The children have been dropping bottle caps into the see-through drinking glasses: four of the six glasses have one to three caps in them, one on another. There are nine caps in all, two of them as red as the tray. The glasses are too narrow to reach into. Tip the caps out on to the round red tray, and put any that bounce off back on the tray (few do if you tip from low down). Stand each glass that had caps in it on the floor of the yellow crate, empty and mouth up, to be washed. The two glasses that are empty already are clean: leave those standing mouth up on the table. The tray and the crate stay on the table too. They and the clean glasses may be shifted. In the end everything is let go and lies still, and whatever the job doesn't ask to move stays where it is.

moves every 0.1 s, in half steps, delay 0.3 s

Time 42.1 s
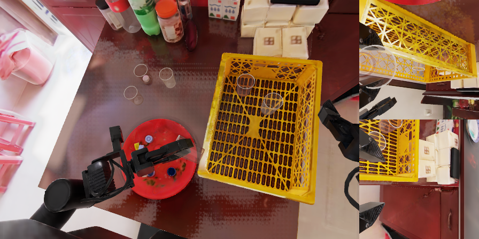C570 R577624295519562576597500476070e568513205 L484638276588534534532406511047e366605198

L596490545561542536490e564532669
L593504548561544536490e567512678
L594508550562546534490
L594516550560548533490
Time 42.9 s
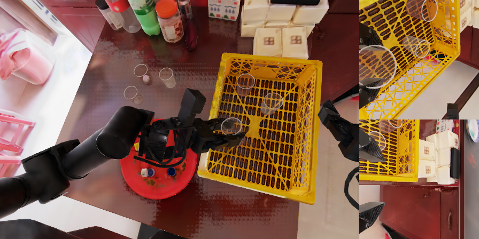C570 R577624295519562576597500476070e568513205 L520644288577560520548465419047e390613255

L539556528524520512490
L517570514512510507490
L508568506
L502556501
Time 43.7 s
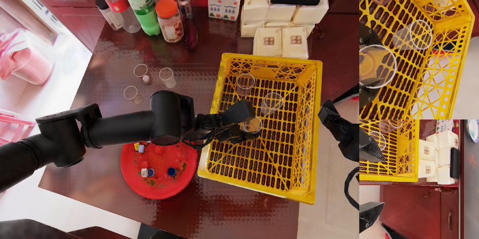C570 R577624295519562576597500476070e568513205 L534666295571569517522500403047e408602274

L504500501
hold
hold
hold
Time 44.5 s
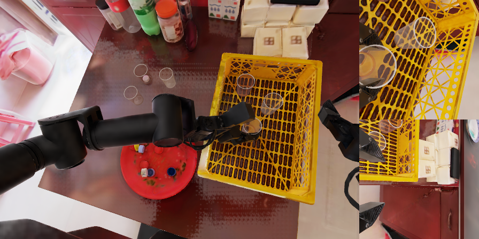C570 R577624295519562576597500476070e568513205 L535669295571568517522500403047e409602273

L500498500500500500525
L500498500500500500524
L500498500500500500521
L500498500500500500508
hold
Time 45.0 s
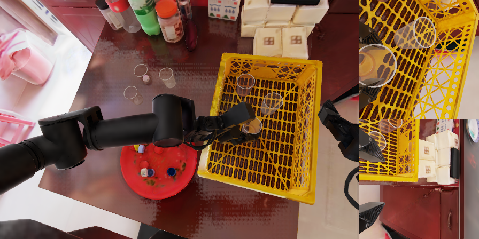C570 R577624295519562576597500476070e568513205 L535669295571568517522500403049e409602273

hold
hold
L494474500
L487448498
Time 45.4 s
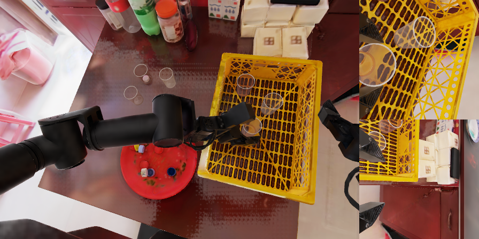C570 R577624295519562576597500476070e568513205 L535669295571568517522500403070e408602273

L477426507501496498500
L467418514501494498500
L447422526499488498500
L432428537500484500500
L413450546500478500500
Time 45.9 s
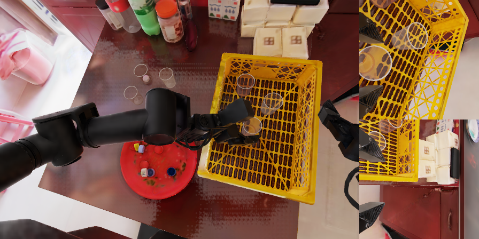C570 R577624295519562576597500476070e568513205 L533660294571569517523500403070e405602275

L405466553501474498500
L394490552500472500500
L392502552498472501500
L390510553498472501500
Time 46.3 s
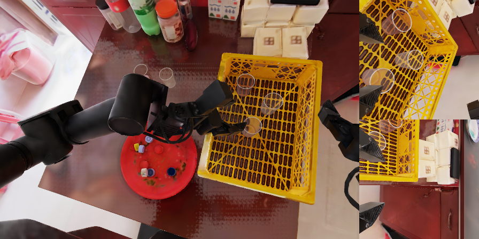C570 R577624295519562576597500476070e568513205 L517644302568568527536500407070e394604275

L387514554498472501500
L388518552498472501500
L389522553501472502500
L388524552499472502500e441508448
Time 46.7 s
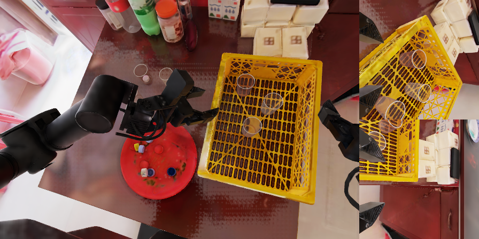C570 R577624295519562576597500476070e568513205 L496643313562568540554500416070e379607270

L387526550498472501500e446506445
L389526547498470501500
L389528547499470502500
L389524549498472501500
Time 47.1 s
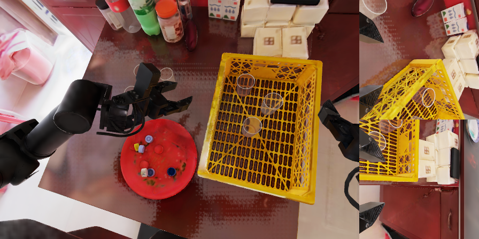C570 R577624295519562576597500476070e568513205 L477646323554568550568501427070e367607263

L387524550498472501500
L385526550501472502500
L387526548499472502500e476498459
L396526543499474502500e485502463
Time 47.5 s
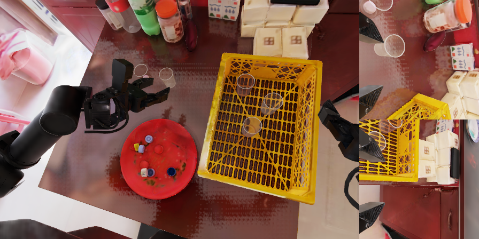C570 R577624295519562576597500476070e568513205 L453650335541568561583499444070e356606254

L407522540500476500500
L435516525498484501500
L453512518498488501500
L480506510
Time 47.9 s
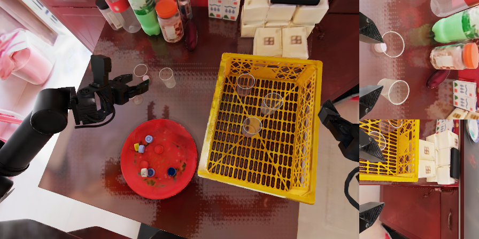C570 R577624295519562576597500476070e568513205 L431654345529568568592500461070e350605248

L492504502
hold
hold
L504516513500500500523
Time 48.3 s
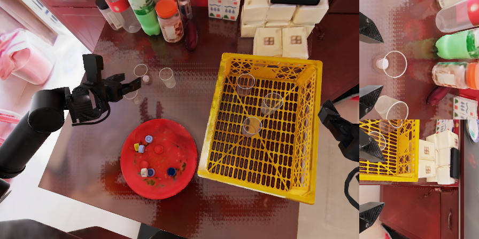C570 R577624295519562576597500476070e568513205 L424656348524568569595500468070e349605246

L508530529500500500523
L516542541500500500517
L521544550502500499507
L521544550
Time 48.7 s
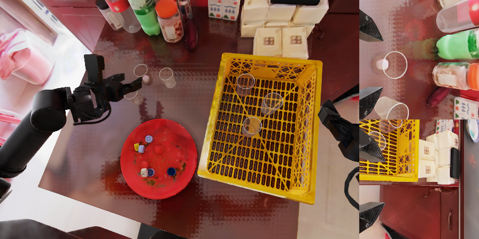C570 R577624295519562576597500476070e568513205 L424658350524569569595500468081e350605247

L520540546
L516532539
L513524532
L511514522
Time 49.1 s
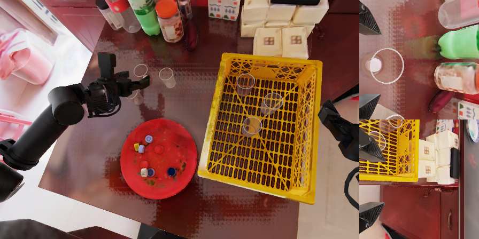C570 R577624295519562576597500476070e568513205 L427668359524568569595500468093e356607252

L508506514
L504500507
L503498503
L503498503
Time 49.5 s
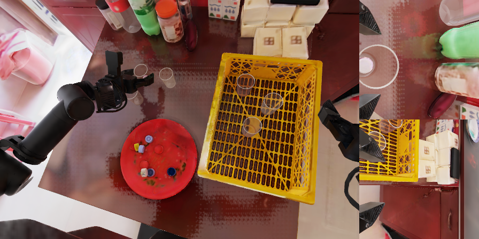C570 R577624295519562576597500476070e568513205 L429673364523568569595500468093e361608256

L503498503
L501498504
L501498504
L501498502
L502496501
L502498501
L501498502
hold
L501500502500500500460
L501500502500500500460
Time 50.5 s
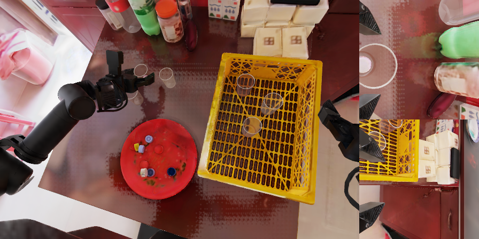C570 R577624295519562576597500476070e568513205 L429673364524568569595500468093e361608257

L501498502500500500460
L502498501500500500460
L503498503500500500470
L501498504500500500478
